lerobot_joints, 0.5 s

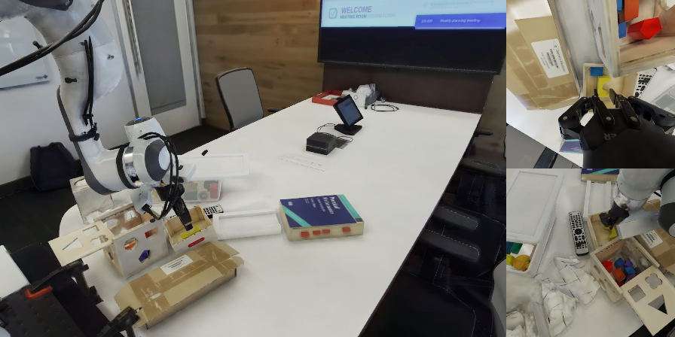R joints 26 42 -14 -130 -23 181 60, 522 122 89, 19 -9 -98, 37 93 -1, 33. Camera 81 -511 643, 69 57 -45, 63 -78 -3
{"j1.pos": 26.3, "j2.pos": 42.4, "j3.pos": -13.6, "j4.pos": -129.7, "j5.pos": -23.1, "j6.pos": 180.9, "j7.pos": 60.4, "grip.pos": 38}

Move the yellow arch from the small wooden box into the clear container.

{"j1.pos": 25.2, "j2.pos": 49.4, "j3.pos": -13.1, "j4.pos": -124.6, "j5.pos": -23.0, "j6.pos": 183.6, "j7.pos": 60.3, "grip.pos": 37}
